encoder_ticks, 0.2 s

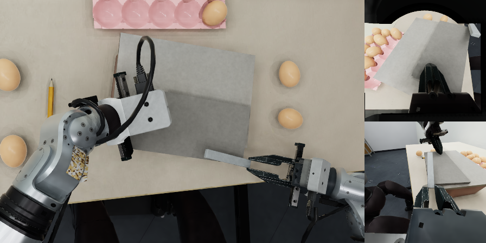R joints -11 -64 20 -5 49 -4 56, 237 -118 90, 21 91 -36, 97 -24 -5, 14. L joints -66 63 -61 6 -53 22 -43, 330 55 91, 22 -77 -60, -96 -26 -2, 0. Camera 305 200 699, 1 -30 -95, 0 -95 30
1920,1319,2274,1991,2605,2002,2685,14,1292,2766,1354,2115,1445,2304,1554,0

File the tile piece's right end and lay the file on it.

1926,1318,2270,1990,2612,1998,2688,0,1299,2758,1344,2116,1449,2311,1559,0
